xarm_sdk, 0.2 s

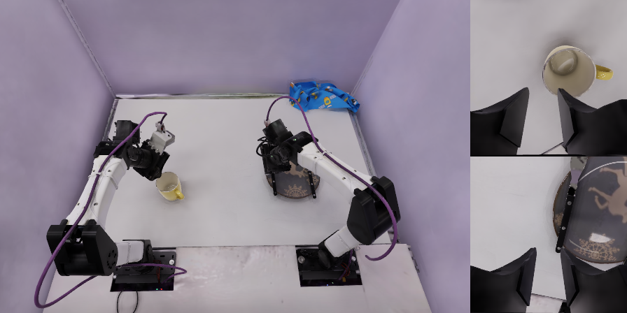R 285 -129 120, 37 13 -92, 18 -98 -7, 33. L 276 275 150, 39 -29 -88, -63 -78 -2, 36. Camera -152 15 936, 52 -2 -85, -2 -100 1
right.set_servo_cartesian([285.3, -129.5, 120.0, -175.5, -22.7, 8.6])
right.set_gripper_position(308)
left.set_servo_cartesian([275.5, 275.4, 150.4, -178.5, -28.8, -39.5])
left.set_gripper_position(332)

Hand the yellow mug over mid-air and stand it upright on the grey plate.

right.set_servo_cartesian([262.2, -88.5, 153.8, -171.8, -39.1, 21.2])
right.set_gripper_position(372)
left.set_servo_cartesian([269.6, 272.8, 144.9, -180.2, -29.1, -39.9])
left.set_gripper_position(327)
